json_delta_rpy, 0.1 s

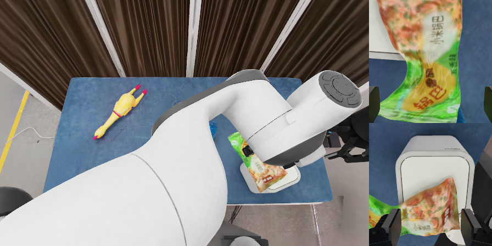R 331 -394 352, -8 19 -98, -93 -37 0, 50. L 345 -254 276, 0 0 -100, -44 90 0, 85. Camera 182 -20 854, 38 0 -93, 1 -100 1

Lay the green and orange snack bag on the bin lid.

{"done": true}
